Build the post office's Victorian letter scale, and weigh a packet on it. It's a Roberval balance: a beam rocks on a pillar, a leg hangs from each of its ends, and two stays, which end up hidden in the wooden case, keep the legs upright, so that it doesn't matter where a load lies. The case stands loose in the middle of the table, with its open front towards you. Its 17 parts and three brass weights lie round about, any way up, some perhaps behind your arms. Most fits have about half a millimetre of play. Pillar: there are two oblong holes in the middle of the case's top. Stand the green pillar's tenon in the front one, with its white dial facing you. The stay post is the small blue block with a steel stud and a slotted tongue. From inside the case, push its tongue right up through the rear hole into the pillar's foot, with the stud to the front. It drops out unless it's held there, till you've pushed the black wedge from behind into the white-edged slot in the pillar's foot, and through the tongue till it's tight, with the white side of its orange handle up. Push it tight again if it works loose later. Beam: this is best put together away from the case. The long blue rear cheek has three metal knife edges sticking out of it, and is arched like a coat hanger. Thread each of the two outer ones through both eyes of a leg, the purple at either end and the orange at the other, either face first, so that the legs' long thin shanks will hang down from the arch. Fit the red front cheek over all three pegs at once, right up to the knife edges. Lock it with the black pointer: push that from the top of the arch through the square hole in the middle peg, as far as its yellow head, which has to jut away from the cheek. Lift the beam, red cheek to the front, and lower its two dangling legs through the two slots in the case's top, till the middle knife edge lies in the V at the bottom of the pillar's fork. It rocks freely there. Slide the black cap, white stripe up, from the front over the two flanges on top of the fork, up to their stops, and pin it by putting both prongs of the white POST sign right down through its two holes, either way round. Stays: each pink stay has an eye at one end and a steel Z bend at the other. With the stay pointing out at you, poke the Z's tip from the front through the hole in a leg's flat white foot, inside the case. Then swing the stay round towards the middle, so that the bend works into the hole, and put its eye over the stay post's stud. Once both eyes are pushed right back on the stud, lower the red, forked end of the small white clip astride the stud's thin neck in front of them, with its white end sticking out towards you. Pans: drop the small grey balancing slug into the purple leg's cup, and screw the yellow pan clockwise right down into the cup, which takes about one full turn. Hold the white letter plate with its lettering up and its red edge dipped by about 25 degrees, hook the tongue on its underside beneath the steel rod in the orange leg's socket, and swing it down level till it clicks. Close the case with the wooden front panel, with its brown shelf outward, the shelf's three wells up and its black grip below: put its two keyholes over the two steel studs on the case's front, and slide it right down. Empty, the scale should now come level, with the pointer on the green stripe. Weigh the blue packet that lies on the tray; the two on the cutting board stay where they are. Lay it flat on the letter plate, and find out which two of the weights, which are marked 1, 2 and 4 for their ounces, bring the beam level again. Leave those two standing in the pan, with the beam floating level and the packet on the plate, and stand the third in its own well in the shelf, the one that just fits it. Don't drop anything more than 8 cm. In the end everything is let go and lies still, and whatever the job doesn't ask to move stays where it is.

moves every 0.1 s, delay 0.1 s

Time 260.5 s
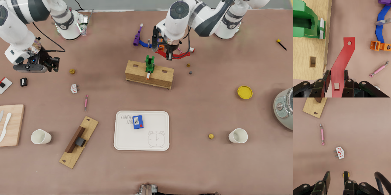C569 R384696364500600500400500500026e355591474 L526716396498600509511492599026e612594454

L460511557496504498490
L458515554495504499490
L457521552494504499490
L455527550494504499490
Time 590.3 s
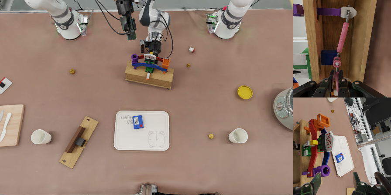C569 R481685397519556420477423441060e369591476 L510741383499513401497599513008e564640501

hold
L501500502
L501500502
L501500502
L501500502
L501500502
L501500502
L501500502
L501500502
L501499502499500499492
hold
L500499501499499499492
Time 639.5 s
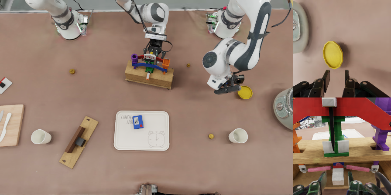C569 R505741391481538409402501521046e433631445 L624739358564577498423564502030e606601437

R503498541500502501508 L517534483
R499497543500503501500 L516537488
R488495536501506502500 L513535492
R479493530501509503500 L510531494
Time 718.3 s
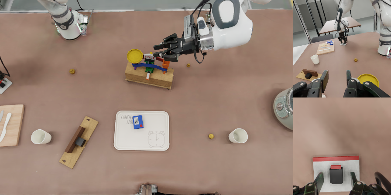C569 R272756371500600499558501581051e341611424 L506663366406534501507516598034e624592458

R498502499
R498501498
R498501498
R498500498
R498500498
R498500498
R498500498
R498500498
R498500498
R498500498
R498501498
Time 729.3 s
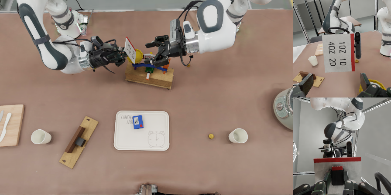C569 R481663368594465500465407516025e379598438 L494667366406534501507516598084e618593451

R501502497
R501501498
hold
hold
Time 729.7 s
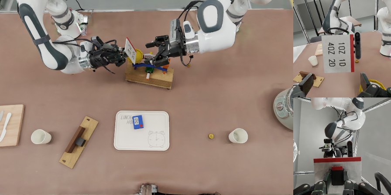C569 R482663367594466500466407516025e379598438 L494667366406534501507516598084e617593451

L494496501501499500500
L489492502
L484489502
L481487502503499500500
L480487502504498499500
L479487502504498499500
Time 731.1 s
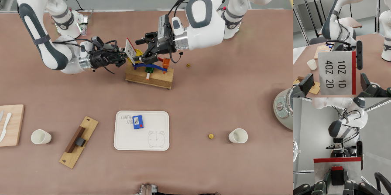C569 R482663367594466499467407517025e379598438 L483663367406534501506515599084e614595449

L494500500
L496499500
L497499501
L497499501
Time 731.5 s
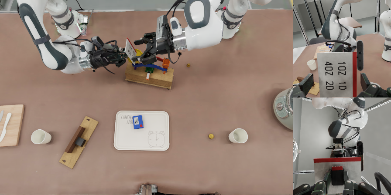C569 R482663367594466499467407517025e379598438 L482663367406534501506515599084e613595448

L497499501
L497499501
L497499501
L497499501
L497499501
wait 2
L501501498
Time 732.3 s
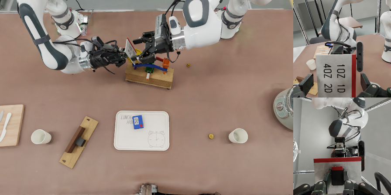C569 R482663367594466499467407517025e379598438 L481663367406534501506514599084e613595449

L502501498
hold
hold
hold
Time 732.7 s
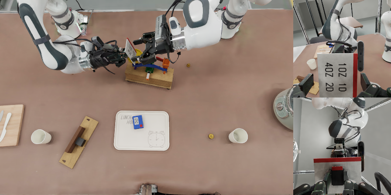C569 R482663367594466499467407517025e379598438 L481663367406534500505514599084e612595448

hold
L498501501
L495502500
L494503499
L493504498
L494504498
L496502498
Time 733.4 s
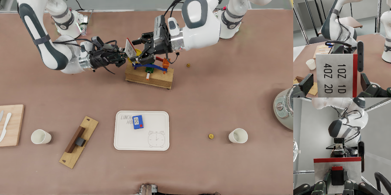C569 R482663367594466499467407517025e379598438 L480664367406535501506513599084e612595448

L498501499
hold
hold
hold
L500500499499500501460
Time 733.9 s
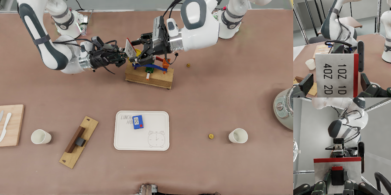C569 R482663367594466499467407517025e379598438 L479665367406535501506513599084e611596447

L500500499499500501460
L500500500499500500460
L500500500499500500460
L500500500499500500460
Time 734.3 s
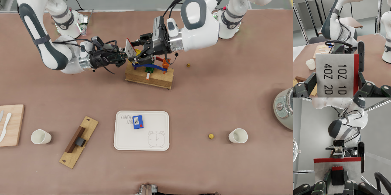C569 R482663367594466499467407517025e379598438 L479664366406534501506513599074e611596447

L500500500499500500460
hold
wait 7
R500500501500500500514
R500500501500500500512
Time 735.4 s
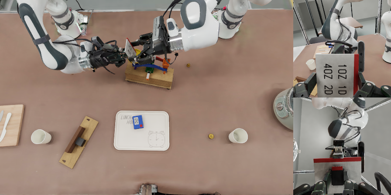C569 R482663367594466499467407517025e379598438 L479664366406534501505513599074e611596447

R500500501500500500512
R500500501500500500506
hold
hold
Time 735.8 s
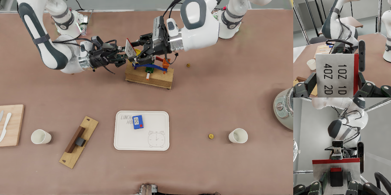C569 R482663367594466500467407517036e379598438 L479664366406534500505515599074e611596447

hold
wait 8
R495503499500500500523
R490505499500500500523
R483507499500500500523
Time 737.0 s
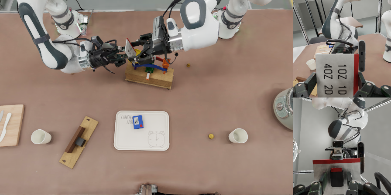C569 R481663367594466499467407517043e379598439 L479664366406534500505514599074e611596447

R477509499500500500511
R471511500498498500500
R468512501497497500500
R470513500493494501500 L507500500499500496490
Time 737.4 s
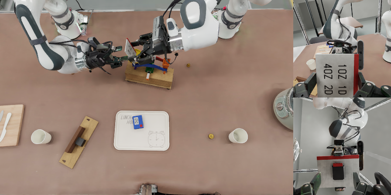C569 R476665367594466499467407517060e377598438 L479664366406534500505514599074e611596447

R473515498489492502500 L513501499497499493490
R475518495484488504500 L524502498495498486490
R477521490480485505500 L533501498492497480490
R476523485477483506500 L542499500491496476490
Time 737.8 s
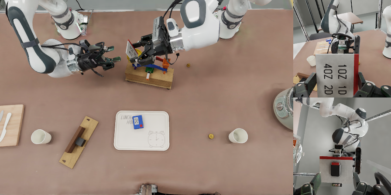C569 R467668368595471509470408525060e375599436 L481666365409541499506515599074e612595448

R476526482475481506500 L547498503489495475490
R475528481474479507500 L548500505489494475490
R474530481473479507500 L548503506489495475490
R474530479473478507500 L547507505489495476490
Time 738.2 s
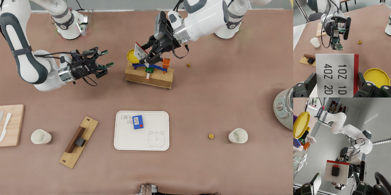C569 R458674365593487534472415545060e373603427 L494667363425565490507522597074e617593454

R473530479473478507500 L546509504489495476490
R472530477474478507500 L546512502489495476490
R471530475474478507500 L547513501489495476490
R470531473474478508500 L549516500488495475490
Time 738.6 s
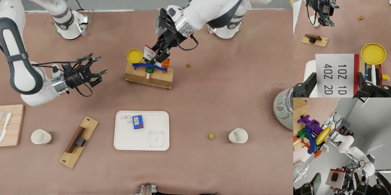C569 R450680361585508553469427561060e373608420 L506672363444581480509529595074e621592459

R470532471474478508500 L550518500488496474490
R470532469474477508500 L551521501489496474490
R470532467474477509500 L550521501489496474490
R470533464474477509500 L546520500489496476490
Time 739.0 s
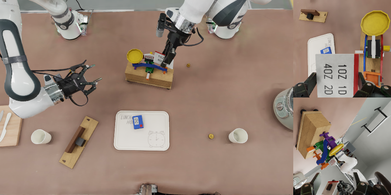C569 R442685355573528562463441572060e374613415 L518679362466590471512535593074e622591461

R471533462474477509500 L542518500490497478490
R471533460474477510500 L533517501492498484490
R471533458474477510500 L525517500493499488490
R471534454473478510500 L516514500494500492490
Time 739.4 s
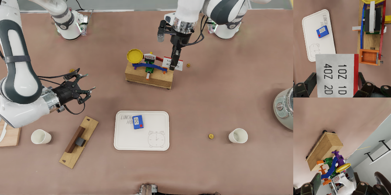C569 R433691345557552564452458577060e375617411 L529687362487592464516538591074e622591462

R472535451473478510500 L510513499495501495490
R472535448473478510500 L505507499496501497490
R471534447473478511500 L502502497497501499490
R471534445473479511500 L499499496497502500490
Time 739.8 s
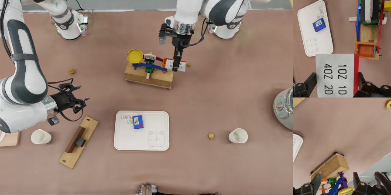C569 R424698333539574555440475576060e378621408 L532691363492592462517539591074e622591462

R471533444474479511500 L498498495497502500490
R471532443474478511500 L498498496497502500490
R470532442474478511500 L498498496497502500490
R472531443475479511500 L498498496497502500490
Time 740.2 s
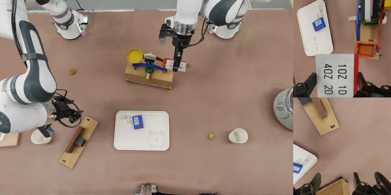C569 R416704317523590537428490568060e380623407 L532692363492592462517539591074e622591462

R473530446476480511500 L498498496497502500490
R475528454480482510500 L498498496497502500490
R477526460482484510500 L498498496497502500490
R479523468485486509500 L499499497
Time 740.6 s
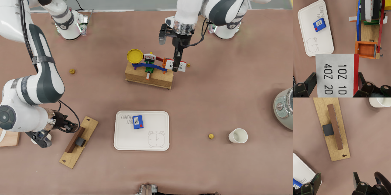C569 R409710301510598516418499557060e382623407 L532691362492592461518540590074e622591462

R482521473488488508500
R486518481491490507500
R488515486493491506500
R491512492496493506500
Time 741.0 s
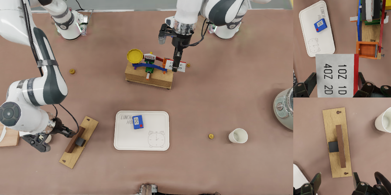C569 R404714292504600502412503548060e382623407 L532691362491591460519541589074e622591462

R493510497498495505500
R495509500500496505500
R496508500500497504500
R496508501500497504500
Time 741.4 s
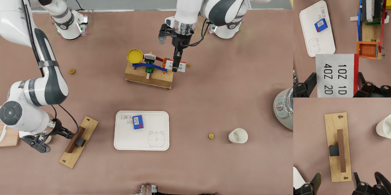C569 R404714291504600500412503547060e382623407 L532691362491591460519541589074e622591462

R496508500500497504500
R496508500500497504500
R496508501500497504500
R496508501500497504500
R496508501500497504500
R496508501500497504500
R496508501500497504500
R497508500500497503500
R498506500500498502500
R498504499
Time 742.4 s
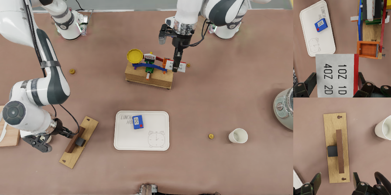C569 R403715291501600500411501545060e383623407 L532691362491591460519541589074e622591462

R498503498
R498502498
R499502498
R499502498
R499502498
R499502498
R499502498
R500502498
R500502498
R500502498
R500502498
R500501498
hold
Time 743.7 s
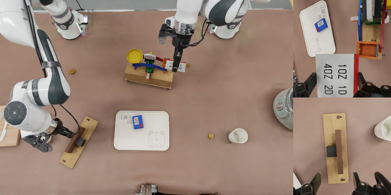C569 R402716291500600500410500544060e383623407 L532691362491591460519541589074e622591462

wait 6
L495500506
L490501511
L486501516
L484502519499501500490
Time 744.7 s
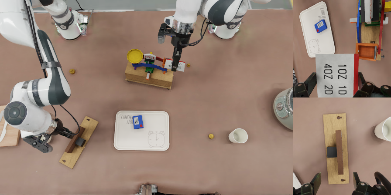C569 R402716291500600500410500544060e383624407 L531691363491591460519541589074e622591462

L484502519
L485502519
L485502518500501500490
L486502517
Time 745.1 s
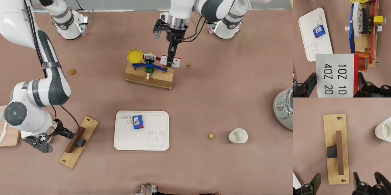C569 R402716291500600500410500544060e383624407 L525692369490591459520542588074e621591462

L490501513
L494505508
L497508504
L499511502
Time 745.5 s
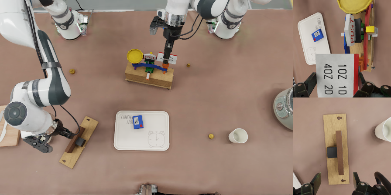C569 R402716291500600500410500544060e383624407 L522692373489591459520542588074e621591463

L499512502
L497512501
L497511501
L497511501
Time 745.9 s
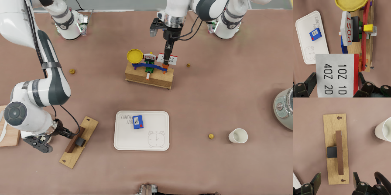C569 R402716291500600500410500544060e383624407 L523695373490591459521542588074e620592462

L497508500
L497505500
L497502500
L497501500
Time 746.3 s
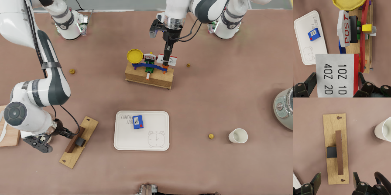C569 R402716291500600500410500544060e383624407 L523697373490591459521542588074e619592461

L498500500
L498500499
L498500499
L498500499
L498500499
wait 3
L499500498
L500500497
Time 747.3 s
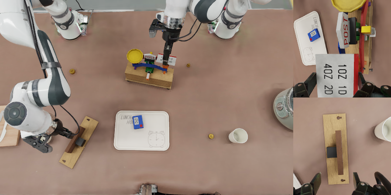C569 R402716291500600500410500544060e383624407 L522697374490591459520542588074e619592461

L500500498
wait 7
L499500499
hold
hold
hold
hold
hold
L500502500
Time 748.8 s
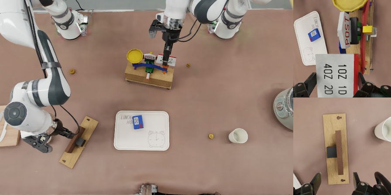C569 R402716291500600500410500544060e383624407 L522698373490591459520542588074e619592461

L500504500
L500506501
L500507501
L500508502
L501509502
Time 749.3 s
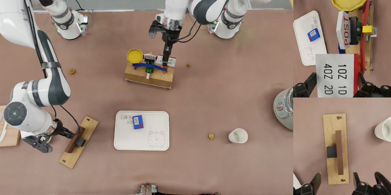C569 R402716291500600500410500544060e383624407 L522699373490591459520542588074e618592460

L501509503
L502509503
L503508505
L503508506
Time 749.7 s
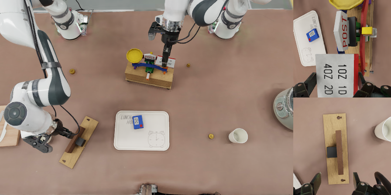C569 R402716291500600500410500544060e383624407 L521701373490591459520542588074e618592459

L504507508
L504506509
L505505508
L505504507
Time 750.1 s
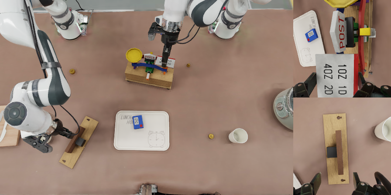C569 R402716291500600500410500544060e383624407 L521702374490591459520542589074e617592458

L505503506
L505502506
L505502506
L505502505
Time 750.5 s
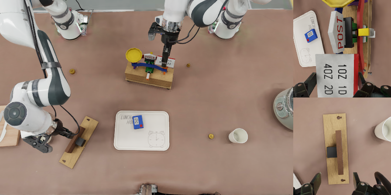C569 R402716291500600500410500544060e383624407 L521703374490591459520542589074e617592458

L505501504
L505500504
L505500504
L505500504
L505500504
L505500504
L505500504
L504499503
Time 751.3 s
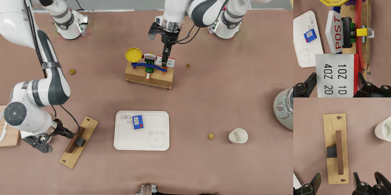C569 R402716291500600500410500544060e383624407 L521704375490591460520542589074e617592458

L504497502
L503496501
L502495500
L501496500
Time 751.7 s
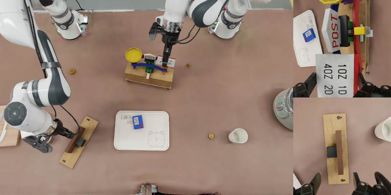C569 R402716291500600500410500544060e383624407 L522704376490591460520541589074e617592459

L501496500
L501496500
L501496500
L501496500
L501496500
L501497500
hold
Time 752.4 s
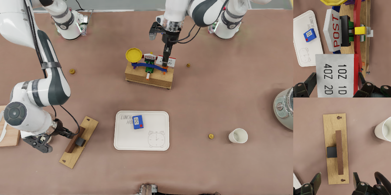C569 R402716291500600500410500544060e383624407 L522703375490591459520542588074e618592459

hold
hold
hold
hold
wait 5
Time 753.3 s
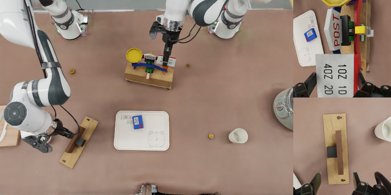C569 R402716291500600500410500544060e383624407 L522703375490591459520542588074e618592460

hold
L500501500501500500490
L500502500502500500490
L500502501503500499490
L500502501504500499490
L499502501505501499490
L498502501506501499490
L498501500506501499490
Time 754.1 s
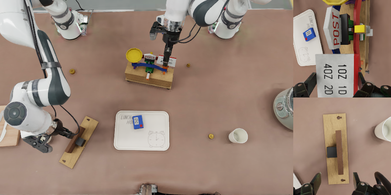C569 R402716291500600500410500544060e383624407 L523703376490591461520541589074e618592460

L498501500506501498490
L497502499506501498490
L497502499506501498490
L496503499506501498490
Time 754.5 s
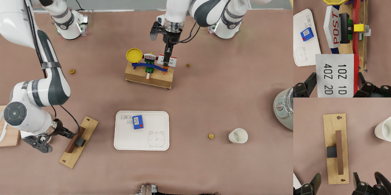C569 R402716291500600500410500544060e383624407 L523703376491593464520537590074e618592460

L496504499507501498490
L495505499507501498490
L495506499507501499490
L495506498507501499490
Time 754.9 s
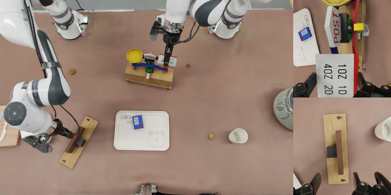C569 R402716291500600500410500544060e383624407 L524702376491594467520535592074e618592459

L495507498507501499490
L495506498507501498490
L494506498507501498490
L494506498507501498490
